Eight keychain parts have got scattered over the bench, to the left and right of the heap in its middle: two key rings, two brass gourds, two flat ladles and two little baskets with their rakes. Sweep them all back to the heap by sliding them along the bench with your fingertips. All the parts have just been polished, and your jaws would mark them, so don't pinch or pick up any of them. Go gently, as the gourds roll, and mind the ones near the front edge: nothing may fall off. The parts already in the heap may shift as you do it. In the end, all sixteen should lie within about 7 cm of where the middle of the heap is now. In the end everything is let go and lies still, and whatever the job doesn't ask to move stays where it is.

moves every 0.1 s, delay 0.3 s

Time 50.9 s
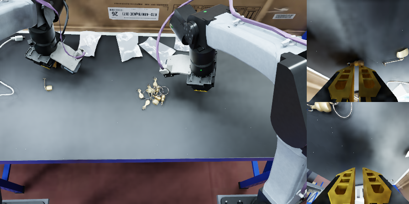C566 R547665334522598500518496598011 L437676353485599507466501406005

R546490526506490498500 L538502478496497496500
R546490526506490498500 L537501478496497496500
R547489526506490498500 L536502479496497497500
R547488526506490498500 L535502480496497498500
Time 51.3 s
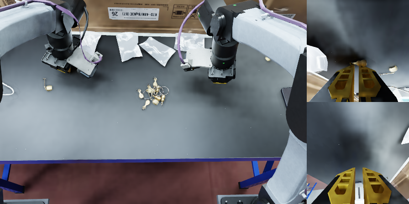C566 R560665340520598503512494599011 L448676351486599508465502406005

R547489525506491498500 L535502482496496499500
R546489525506491498500 L536502484496496500500
R545489526506491499500 L535504486496496500500
R545490527506490499500 L533507484495496501500
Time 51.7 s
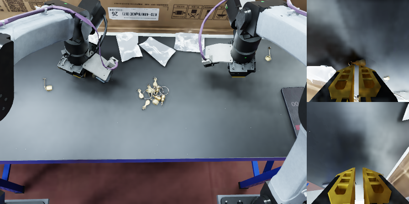C566 R571665346520598507506492600011 L458676348487599508464503407005

R545490530506490500500 L531508482495497502500
R544492531506490500500 L530507482495497502500
R543495532505491500500 L530507481496497502500
R542499529503491500500 L529506481496496503500
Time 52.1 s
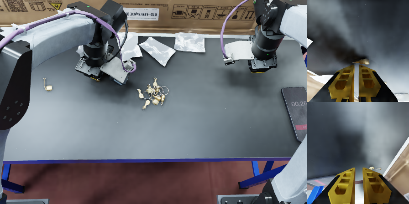C566 R586665350520597510500490600011 L469675346488599509465504407005

R539501526503491500500 L529506481496496503500
R537500524503491500500 L528506482496496503500
R533501521503491500500 L527507481496497504500
R530501521503492501500 L526507481496497504500
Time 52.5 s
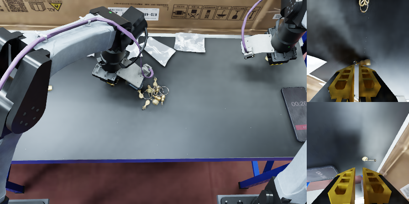C566 R598664357519597515493486599011 L480675343488599509465504407005

R522502517503494500500 L516508483496497504500
R517504515503496500500 L513508484496497504500
R514504513503497500500 L511507485496497504500
R515506514502497500500 L513508487496497504500
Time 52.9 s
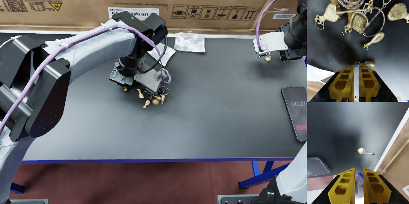C566 R609665361517597517486485598011 L492676340488599509465504407005

R515506512 L509508487496498504500
R514505512 L507508486496498504500
R511504511 L505508486496498504500
R510503511 L506508487496498504500
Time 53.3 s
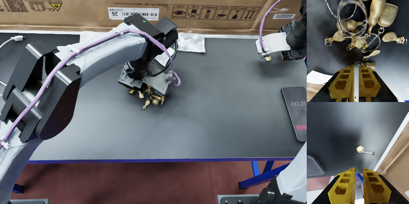C566 R611667363515597518482485597011 L497676338487599509465504406005

R511505511 L507508487496498503500
R511505510 L504509488496498503500
R510504509 L504509488496498503500
R510503508 L504509488496498503500
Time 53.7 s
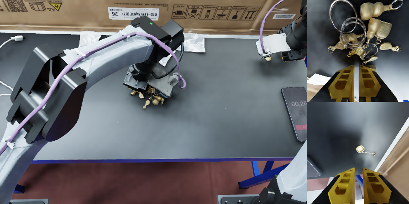C566 R611668363515597518481485597011 L500676337486599509466504406005

R510503508 L504510488497499503500
R510503507 L502510488497499503500
R510505507 L501510489496499503500
R510506507 L499510491496498503500
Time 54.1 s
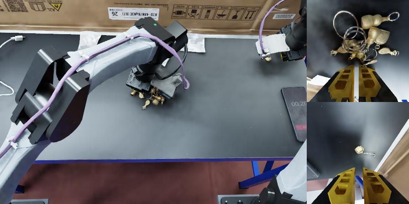C566 R612669364515597519481484597011 L501676337486599509466504406005

R510507507 L498510492496498503500
R500500500500500500500 L500500500500500500500
R500500500
hold
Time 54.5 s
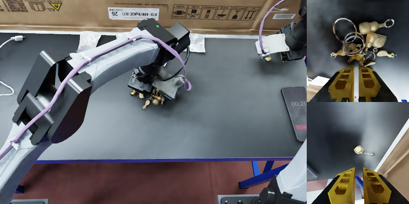C566 R612670365515597519481484597011 L502676336486599509466504406005

R503498502
R504496503
R504495504
R504495504
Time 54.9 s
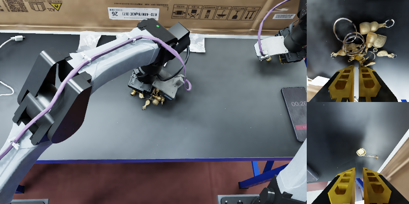C566 R611672363515597518481485597011 L502676336486599509466504406005

R504495503
R504495504
R503495504
R502495504
R502495504
R502495504
R501496504
R501497503
R501498501
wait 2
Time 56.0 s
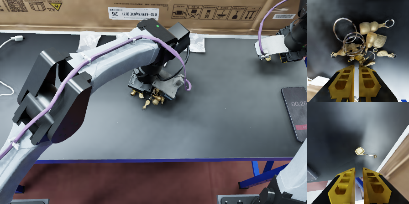C566 R612671364515597519481484597011 L502676336486599509466504406005

R500503501497499502500 L500495500
R501509501493499504500 L500489500500499500500
R500515502494499504500 L499481499
R498530494493499503500 L499473499499498500500
R496538486492499503500 L495464499
R496538488495499501500 L490458499499497500500
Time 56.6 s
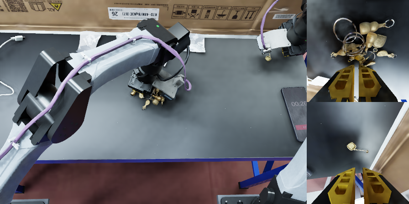C566 R612667369515596524481480596011 L502676336486599509466504406005

R497537491495499501500 L477460496498496500515
R498535492496499500500 L468457495498496500515
R499531494496499500500 L459458497499495498509
R498530492495499500500 L454463498499496498500
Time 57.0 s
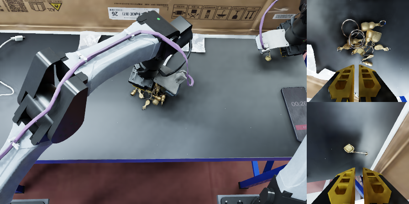C566 R612671369514596522480481596011 L502670336485599509466503406008

R495530490493499501500 L454474498499497498491
R491531487492498501500 L458483500500499497491
R486530484489497501500 L462487502501499495495
R483530480487496501500 L464487504502500494500
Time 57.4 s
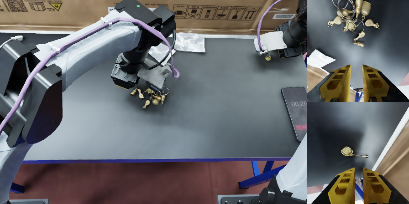C566 R612673370515596524480479596011 L489662334483598505472500404018

R474531476483494502500 L465484506503500494500
R468531472480492502500 L465484506504500494500
R463529468479490502500 L465485505504500494500
R461528466479490502500 L464486504503500494500
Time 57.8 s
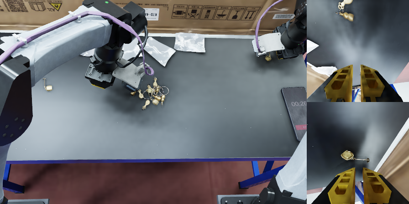C566 R611675370514596523479480596011 L474662333481598502475497403012

R458528463481489501500 L464486505503500494500
R456528460482489501500 L463487505503500495500
R454530456483488502500 L463487504503501495500
R452528454484488503500 L463487503503501495500
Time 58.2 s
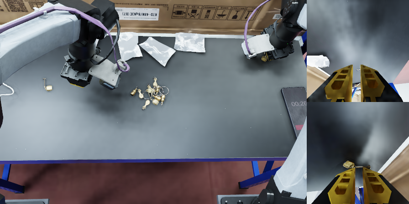C566 R603676369514597518472487595011 L461661333482598501478498402012

R453530455485490503500 L464487503503501495500
R453531456485492503500 L466487503503501495500
R453530457486494504500 L469488503502501496500
R452530456486496504500 L472489502502501496500
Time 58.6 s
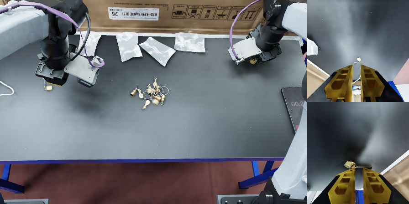C566 R592676365515598516462490592011 L447660333484599501481497402012

R452530455486497504500 L476491502502501496500
R451528454486498504500 L479492501502501496500
R452527454486498504500 L485494502503501496500
R454526453485499504500 L489496502503501496500
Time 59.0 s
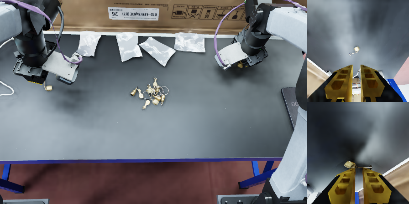C566 R583676362515597517456491589011 L437659333484599500483497401012

R450525450485499504500 L495496502503501496500
R447526446485499503500 L498495503504501496500
R449524448485498503500 L501492503504501496500
R460523450486500502500 L501490503504501497500
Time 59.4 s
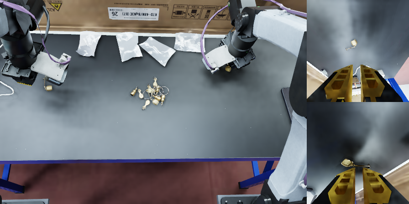C566 R571676359514597518453490588011 L430661332485599498484496401012

R465522451486500501500 L501487503504501497500
R464521450485500501500 L501486503503501497500
R464520450485499501500 L501486502503501497500
R466519450485499500500 L502485502503500497500
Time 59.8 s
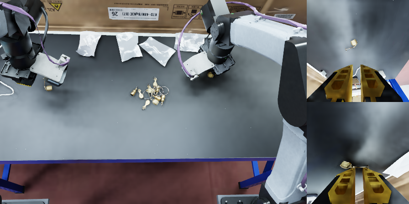C566 R556676354512598518449490586011 L430662332485599499484496401012

R469518450486500499500 L502484502503500497500
R471518451486500498500 L502483503503500497500
R473520452487500497500 L502482502503500497500
R476521454487500497500 L502482502503500497500
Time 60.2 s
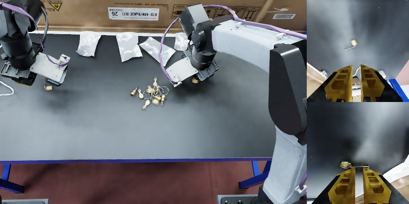C566 R545676349509598518447489584011 L430662332485599499483496401012

R487521460488501496500 L502482502503500497500
R492522463488501495500 L502481502503500497500
R495524465488502495500 L502481502503500497500
R494523465488501494500 L502483502503500497500
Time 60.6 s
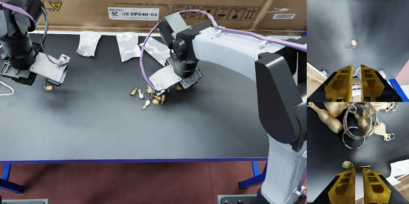C566 R531676342506598517444489582011 L430662332485599499483496401012

R497523467488501494500 L500491500
R498523467488500494500 L499499498
R499523469488500494500 L499502498
R499522469488500494500 L499502498
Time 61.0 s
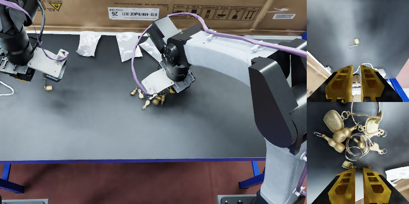C566 R527676339505598517444489582011 L431657334488599503483501401012

R498522469488500494500 L499502498
R501523471488500494500 L499502499
R502524472489501494500 L500501499
R501524472489501494500
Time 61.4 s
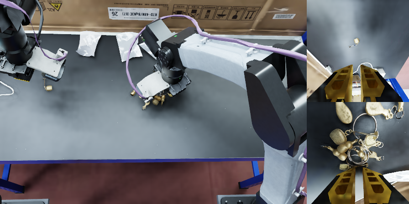C566 R524676338506598517444489582011 L430656333488599503483501401012

R501524472489500494500
R503524473489500494500
R505523474489500494500
R507525475489500494500
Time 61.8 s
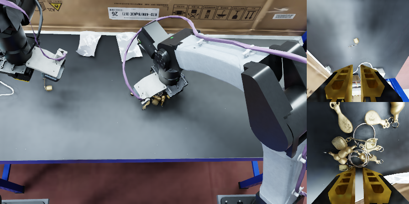C566 R522676337506598517444489582011 L430656333488599502483500401012

R507525475489500494500
R500500500500500500500 L500500500
hold
hold
R500501498
R500501498
R500501498
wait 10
L500507499500499500500
L499513499500497500500
L499523498500496500500
L498531498500495500500
L498533498500494500500
L499530502501494500500
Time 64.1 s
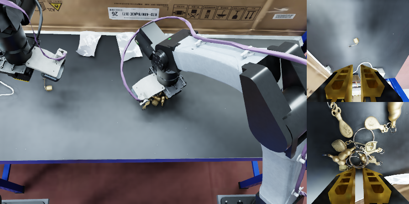C566 R521676336506598517444489582011 L430657333488599502483500401012

L499526503502494500500
L499523503502495500500
L498522502502495500500
L498521501501495500500
